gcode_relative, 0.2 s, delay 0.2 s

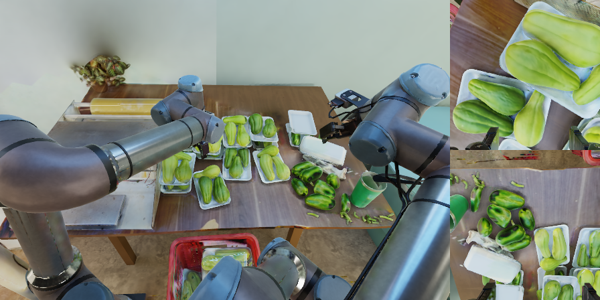R 372 -370 420, 47 0 -88, 3 100 2, 88. L 545 58 194, -2 -6 -100, 89 46 -4, 74. Camera -128 -4 898, 69 -4 -72, -3 -100 3

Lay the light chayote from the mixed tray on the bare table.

T2 G91 G1 X0.0 Y0.8 Z0.1 A0.0 B0.0 C0.0 S74.6
